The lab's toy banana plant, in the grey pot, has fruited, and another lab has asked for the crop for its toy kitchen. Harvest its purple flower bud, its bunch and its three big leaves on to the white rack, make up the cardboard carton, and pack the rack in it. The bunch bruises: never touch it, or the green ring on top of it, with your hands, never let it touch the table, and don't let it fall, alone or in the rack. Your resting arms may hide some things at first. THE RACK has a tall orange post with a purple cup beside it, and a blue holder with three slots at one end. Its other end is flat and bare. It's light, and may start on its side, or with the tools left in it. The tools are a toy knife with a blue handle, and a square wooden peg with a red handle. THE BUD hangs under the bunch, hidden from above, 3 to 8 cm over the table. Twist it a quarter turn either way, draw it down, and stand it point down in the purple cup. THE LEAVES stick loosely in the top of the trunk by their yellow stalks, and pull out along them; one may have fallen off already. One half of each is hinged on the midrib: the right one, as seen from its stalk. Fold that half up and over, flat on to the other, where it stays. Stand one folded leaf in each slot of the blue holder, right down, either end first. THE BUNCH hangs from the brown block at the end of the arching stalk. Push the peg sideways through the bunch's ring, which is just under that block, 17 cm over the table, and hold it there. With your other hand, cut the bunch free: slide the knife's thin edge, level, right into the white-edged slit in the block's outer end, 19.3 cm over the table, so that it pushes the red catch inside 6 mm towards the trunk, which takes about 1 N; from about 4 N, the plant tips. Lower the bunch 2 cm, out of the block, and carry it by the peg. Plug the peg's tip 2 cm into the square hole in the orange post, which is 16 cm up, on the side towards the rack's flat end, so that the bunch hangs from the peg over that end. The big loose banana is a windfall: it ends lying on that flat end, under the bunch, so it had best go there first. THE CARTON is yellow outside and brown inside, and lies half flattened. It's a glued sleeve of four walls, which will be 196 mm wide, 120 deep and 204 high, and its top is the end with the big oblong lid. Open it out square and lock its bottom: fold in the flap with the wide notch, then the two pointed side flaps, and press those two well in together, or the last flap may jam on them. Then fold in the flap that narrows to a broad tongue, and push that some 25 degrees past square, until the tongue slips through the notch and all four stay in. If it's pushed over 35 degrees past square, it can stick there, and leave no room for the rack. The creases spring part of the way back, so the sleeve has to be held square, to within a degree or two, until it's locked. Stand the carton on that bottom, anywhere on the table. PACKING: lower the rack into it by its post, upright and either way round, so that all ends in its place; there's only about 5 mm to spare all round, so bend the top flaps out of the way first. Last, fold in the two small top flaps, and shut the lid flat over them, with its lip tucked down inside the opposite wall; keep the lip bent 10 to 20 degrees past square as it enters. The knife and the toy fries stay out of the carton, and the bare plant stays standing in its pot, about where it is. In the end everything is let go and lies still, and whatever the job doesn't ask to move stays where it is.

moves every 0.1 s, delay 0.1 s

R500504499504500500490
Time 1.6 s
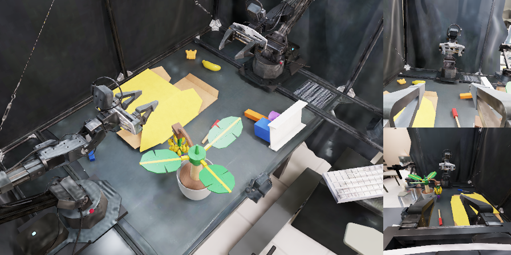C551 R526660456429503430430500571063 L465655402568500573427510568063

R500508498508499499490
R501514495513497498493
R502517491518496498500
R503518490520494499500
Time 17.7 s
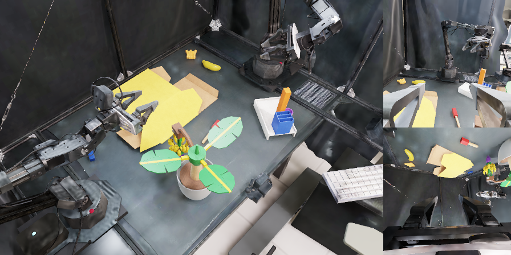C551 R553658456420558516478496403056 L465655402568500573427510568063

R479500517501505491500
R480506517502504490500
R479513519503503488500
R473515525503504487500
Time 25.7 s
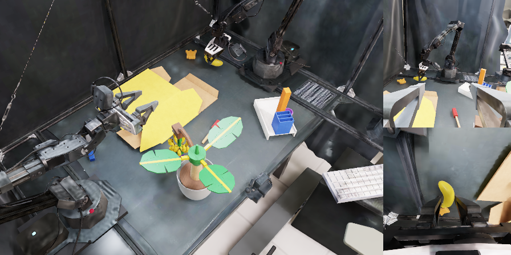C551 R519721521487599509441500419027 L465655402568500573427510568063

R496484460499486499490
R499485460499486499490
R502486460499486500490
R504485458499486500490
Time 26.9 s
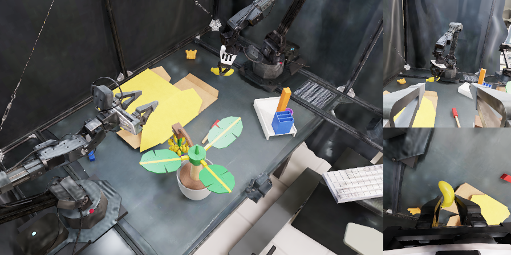C551 R528712490490600502479500402027 L465655402568500573427510568063

R514490473498490500490
R515490476498490500490
R520488475497489501490
R526487469497485501490
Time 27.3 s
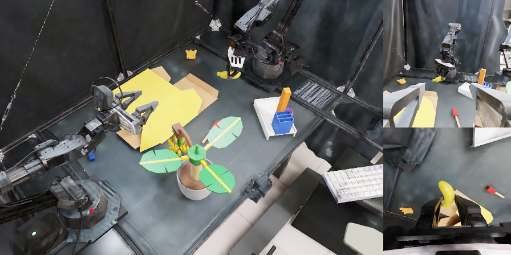C551 R535709482491600500492499400027 L465655402568500573427510568063

R531489470497484500490
R534490473498484499490
R534491476498485499490
R536494478499484499490
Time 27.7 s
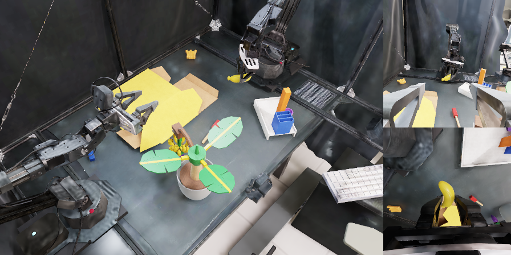C551 R545706473491600496510497401027 L465655402568500573427510568063

R537495480499484499490
R534497483499485499490
R534499483498485500490
R537501482499484501490
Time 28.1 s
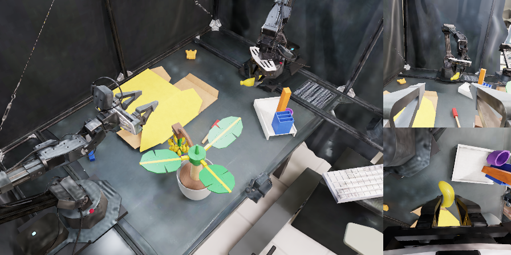C551 R557704467493599493528496404027 L465655402568500573427510568063

R532502484499485501490
R530507481499485502490
R527512478499486503490
R527514477499486503490
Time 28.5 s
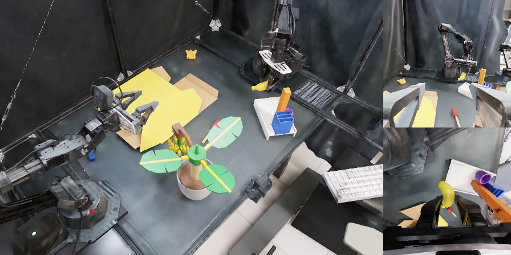C551 R568706461492599491544495410027 L465655402568500573427510568063

R520514478499488503490
R513514481500492503490
R509513484500495502490
R507510485499495502490
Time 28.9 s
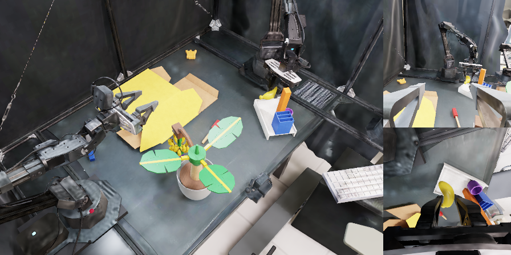C551 R574711455489599490555497416027 L465655402568500573427510568063

R506507487499496502490
R506506489499497501490
R505505490499497501490
R505504489499497501490
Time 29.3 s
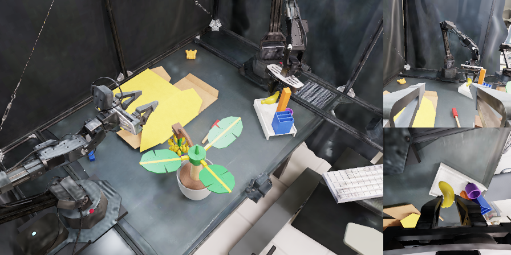C551 R575714453487599489558498418027 L465655402568500573427510568063

R505504489499497501490
R506503489499497501490
R505500490
R503499492
